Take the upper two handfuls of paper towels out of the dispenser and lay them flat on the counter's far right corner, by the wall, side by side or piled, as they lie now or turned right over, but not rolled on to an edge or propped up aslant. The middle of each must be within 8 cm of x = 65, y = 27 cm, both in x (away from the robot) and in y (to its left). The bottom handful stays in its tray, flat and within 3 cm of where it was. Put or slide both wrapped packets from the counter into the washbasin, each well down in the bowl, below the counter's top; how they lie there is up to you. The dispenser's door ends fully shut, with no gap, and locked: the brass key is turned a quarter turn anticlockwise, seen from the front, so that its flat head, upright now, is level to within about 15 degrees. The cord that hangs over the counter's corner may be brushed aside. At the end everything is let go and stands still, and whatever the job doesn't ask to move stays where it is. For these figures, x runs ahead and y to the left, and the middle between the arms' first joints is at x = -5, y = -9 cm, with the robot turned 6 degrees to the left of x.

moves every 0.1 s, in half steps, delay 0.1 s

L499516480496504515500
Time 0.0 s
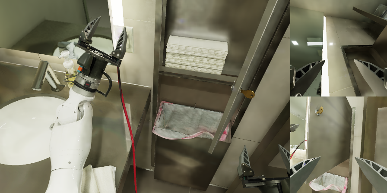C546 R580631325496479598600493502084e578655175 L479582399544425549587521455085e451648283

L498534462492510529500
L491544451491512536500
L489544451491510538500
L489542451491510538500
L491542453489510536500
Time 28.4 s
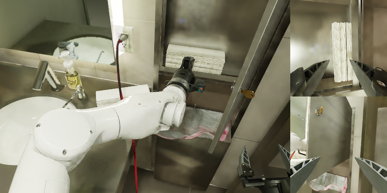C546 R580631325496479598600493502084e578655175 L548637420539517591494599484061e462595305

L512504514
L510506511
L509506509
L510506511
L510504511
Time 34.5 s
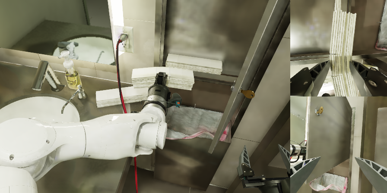C546 R580631325496479598600493502084e578655175 L519645409520518596497598483046e442599301

L430534504498486500490
L454524503498492500490
L454524503498492500490
L444526506498490500490
L428534509498486500490e485506494
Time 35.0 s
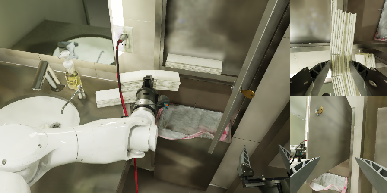C546 R580631325496479598600493502084e578655175 L506650410511518598498598482046e438602299

L450524505500490500490e493500497
L455522507500494500490
L445518512500492500490
L427526515498488502490
L451524509498492500490
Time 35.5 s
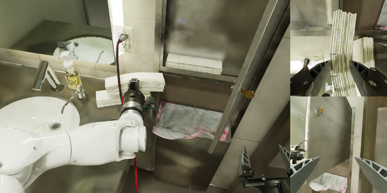C546 R580631325496479598600493502084e578655175 L491655413502519598500598481046e435603297

L461522508500496500490
L461524510500496500490
L455526509498494502490
L462526506498494502490
L472524504
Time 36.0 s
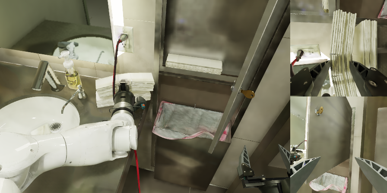C546 R580631325496479598600493502084e578655175 L482658415497518598501598482046e433605296

L482530501
L486532498
L489534496e507502503
L489534496e509502505
L490532498
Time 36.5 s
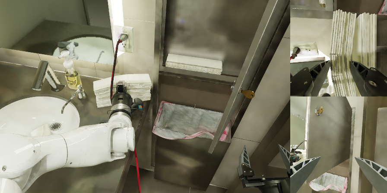C546 R580631325496479598600493502084e578655175 L479661416497517598502599483046e433606297

L488532500
L490530498
L489528494494498501490
L489524494494498501490
L489524494494498501490
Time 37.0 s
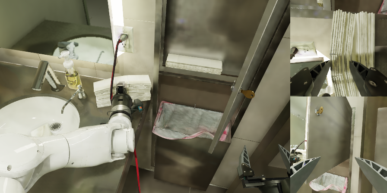C546 R580631325496479598600493502084e578655175 L479663417497517599502599483046e434606297

L489522496
L489522496
L489520496
L489520496
L489520496
L489520496496498503516
L489520496496498503516
L489520496496498501513
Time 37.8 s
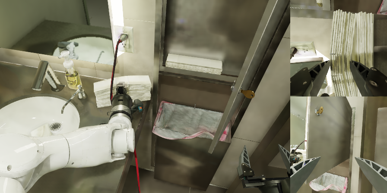C546 R580631325496479598600493502084e578655175 L479663417497517598502598483053e434606297

L489520496
L489520496
L489520496
L489520496
R494480503496486499492 L490514473
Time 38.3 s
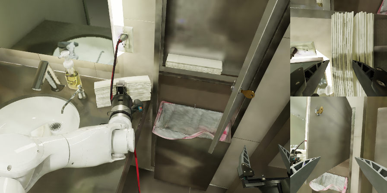C546 R580631325496479598600493502084e580655175 L479663417497517598502599483061e434606297

R491458505494470499492 L491506451
R493440505495468497488 L494500434
R495446507493470495491 L495494428
R497462505497480496495 L496504448
R501468504497482496491 L507502452
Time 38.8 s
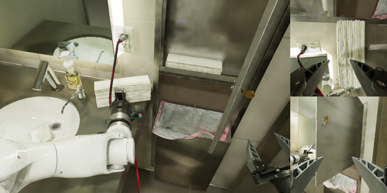C546 R577621326473485595596494527070e593653181 L479660404496517598502599483061e427604293

R497470505493476497492 L518492443
R501466506495480497495 L524492444e493486497
R501468506496480499491 L526492446496504501500e493480497
R499466504496478499491 L534482442498508502500
R501466506495480497495 L534480442498508500500
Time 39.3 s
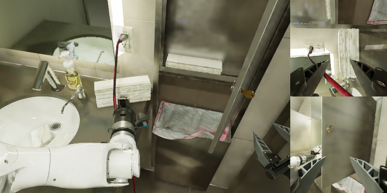C546 R575613327453490588588495546056e605651190 L484655392497518598501598482061e424602291

R499466508495478497491 L523482438496516501500
R499464508494476499492 L519478435498524500500e461448467
R503468508494480499495 L505480441498520500500e465446467
R501470506496480499491 L503476449500520500500
R499472506496480499491 L503480455500520500500
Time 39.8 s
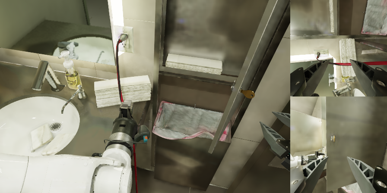C546 R573604328436495577577496564044e618644201 L490650376513519597498598481061e417594285

R501478506496484499495 L496486460498516500500
R501482506496488501500 L497488468498514500500
R501490504496492501500 L497494480500508500500
R501488504496492499492 L497500492
R498486502498488498492 L501506496e507486505
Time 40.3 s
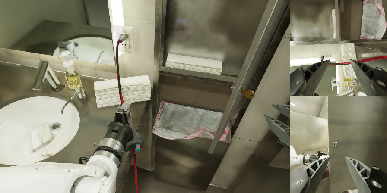C546 R572599329427498568568498573036e625636208 L490646369524518595495598482061e410588276

R501484504498490500495 L502506498e509484507
R501486504496492501500 L504506497
R498488502498490498500 L502506498
R500488502498490500500 L502508498
R503488504498492500500 L502506498
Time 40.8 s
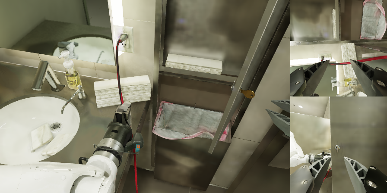C546 R571595329420499560560499580030e629630213 L490646369524518595496598483061e411586277

R503494504 L502506498
L500504498e507490505
Le507490503
L502496502
hold
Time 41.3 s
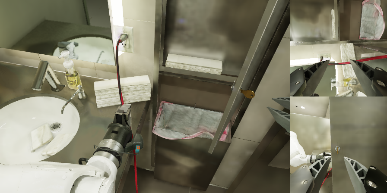C546 R572594329419500558558500581030e631627215 L490647369524519595495598482061e411586277

hold
hold
hold
hold
hold
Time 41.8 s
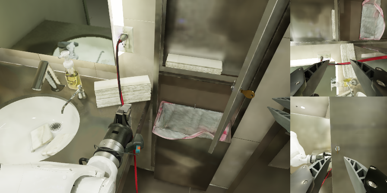C546 R572594329419500558558500581030e631627215 L490647369525519595495598482061e411585278

R474500518500500500495
R451498536500500500495
R457500525500500500495
R468500515500500500495
R468500519500500500495
R477500511500498500495
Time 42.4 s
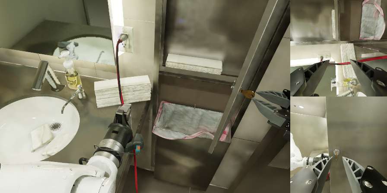C546 R564594336419500559559500581022e631627220 L490647369524519595495598482061e411585278

R490500501500498500495
R498500500500500500495
R500502500500500500495
R500502500500500500495
R500500500500500500495
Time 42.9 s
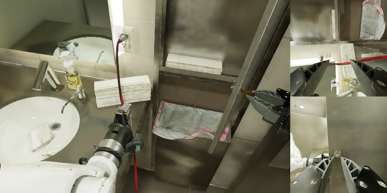C546 R562594336419500558558500581014e631627222 L490647369524519595495598482061e411585278

R500500500500500500495
R500500500500500500495
R500500500500500500495
R500500500500500500495
hold
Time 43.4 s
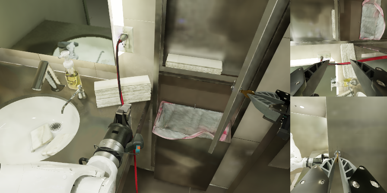C546 R562594336419500558558500581003e630628223 L490647369524519595495598482061e411585278

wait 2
R478500515500510500509
R454500533500518500500
R444500543500520500500
R446500546500520498500
R448500546500522498500
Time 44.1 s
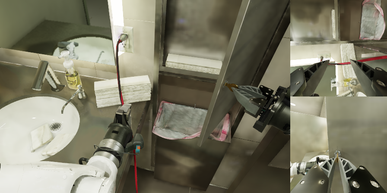C546 R553594343426499567567500574003e627633228 L490647369524519595495598482061e411585278

R451500550500522500500
R453500551500522500500
R453500553502522498500
R472500532502514498500
R475500536500512500500
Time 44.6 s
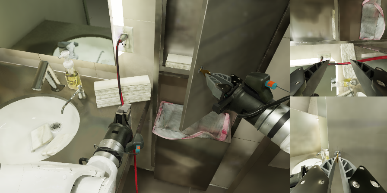C546 R541594355439499580580500561003e618640242 L490647369524519595495598482061e411585278

R467500551500518500500
R463500562500522500500
R479500537500512500500
R482500539500512500500
R474500556500520500500e459494553
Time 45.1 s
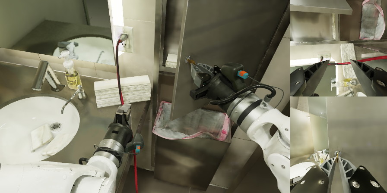C546 R533594366450499587587500550003e608644254 L490647369524519595495598482061e411585278

R470500567498522500500e448490560
R484502541500514498500
R488502542500514498500
R483500559500518500500
R480500572500522500500
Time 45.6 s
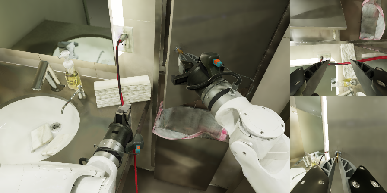C546 R527594379464500593593500536003e597643265 L490647369524519595495598482061e411585278

R490502544500514500500
R494502543500514500500
R491500562500520500500
R489502574500522500500
R497502545500514500500
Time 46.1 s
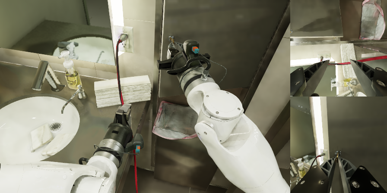C546 R523594394479499598598500521003e584639275 L490647369524519595495598482061e411585278

R501502544498514500500
R499500563500520500500
R501502575500522498500
R503502546500514498500
R507502547500514500500
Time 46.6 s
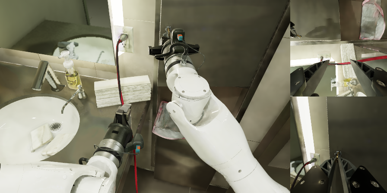C546 R521594407493500600600500507003e571632282 L490647369524519595495598482061e411585278

R509500561500518500500
R509502563498520500500
R509502547500516500500
R512502539500512498500
R511502535500510498500
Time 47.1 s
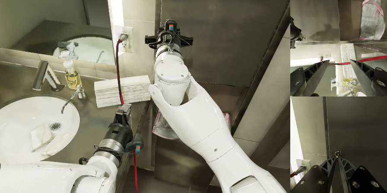C546 R522594420507500600600501493003e560623286 L490647369524519595495598482061e411585278

R513502530500508500500
R512502525500506500500
R511502519
R511502517498506500500
R509500517500506500500
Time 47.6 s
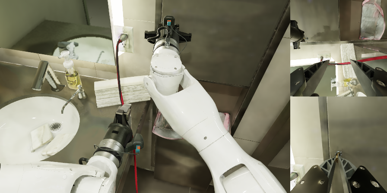C546 R523594426511500599599500489003e554615288 L490647369524519595495598482061e411585278

R511502517
R510502515500504500500
R508502511
R507502505
R506500501
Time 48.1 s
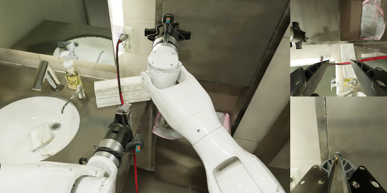C546 R523594429514499599599500486003e550610288 L490647369524519595495598482061e411585278

R504500501
R506500501
R506500501
R504500501
R504500501
R504500501
R504500501493502455500
R504500501486502409500
R504500501484500391500
R504500499484500389500
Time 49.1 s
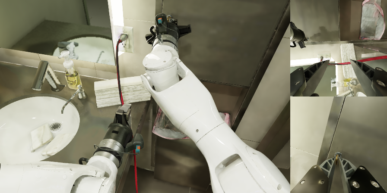C546 R523594429514500599590459487003e552607289 L490647369524519595495598482061e411585278

R504498499486500391500
R502498500486500391500
R502498500486502391500
R502498500486502391500
R502498500491500437500
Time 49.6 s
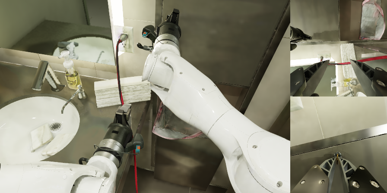C546 R524594429514500599513401498002e556597290 L490647369524519595495598482061e411585278

R502498500497500482500
hold
hold
hold
R502500500500500500517
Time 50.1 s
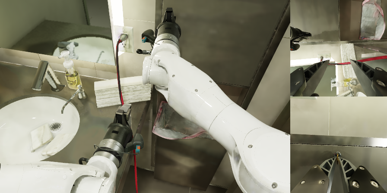C546 R524594429515500599495400501002e556593289 L490647369524519595495598482061e411585278

R502500500500500500517
R498500500500500500510
hold
hold
hold
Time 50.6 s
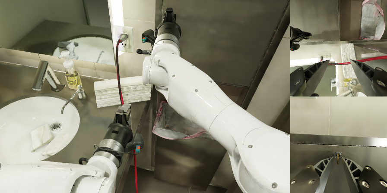C546 R524594429515500599495400501019e557593289 L490647369524519595495598482061e411585278

hold
R496500474500500500518
R492500447500500500518
R486482435500490500526
R482468436500484500518
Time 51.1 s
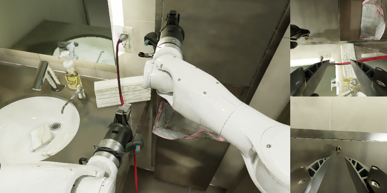C546 R526593423516500599495400501039e566591289 L490647369524519595495598482061e411585278

R505442439500480500526
R511430440500472500518
R509450464502482500510
R490488485500494500500
R483506494
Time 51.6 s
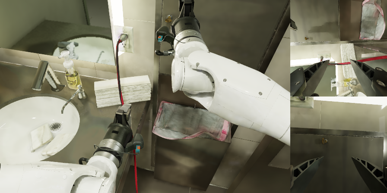C546 R529581412502499600495400499069e587583285 L490647369524519595495598482061e411585278

R498504498
hold
hold
hold
hold
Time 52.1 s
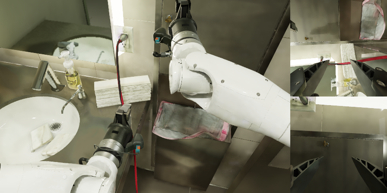C546 R528581411501500600495400500069e587583285 L490647369524519595495598482061e411585278

hold
hold
hold
hold
hold
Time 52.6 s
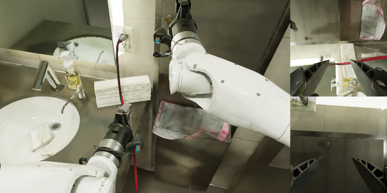C546 R528582411501500600495400500069e587583285 L490647369524519595495598482061e411585278

hold
hold
hold
hold
hold
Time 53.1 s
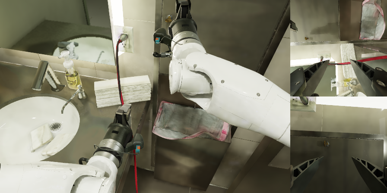C546 R528582411501500600495400500069e587583285 L490647369524519595495598482061e411585278

done
